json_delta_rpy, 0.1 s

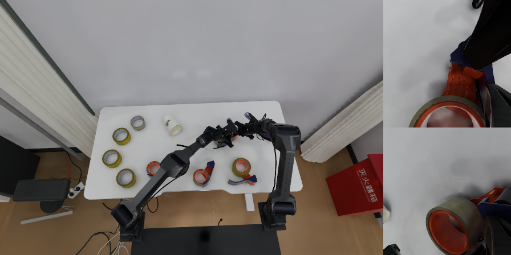R 446 -235 72, 28 52 -81, -42 -70 -58, 0. L 418 -199 70, 25 -55 -80, -91 -42 1, 0. Camera -100 35 1180, 47 -1 -88, -6 -100 -2

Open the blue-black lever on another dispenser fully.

{"left": {"position": {"x": -6.4, "y": 1.5, "z": -1.5}, "rotation": {"roll": -0.4, "pitch": -0.3, "yaw": 0.5}}}
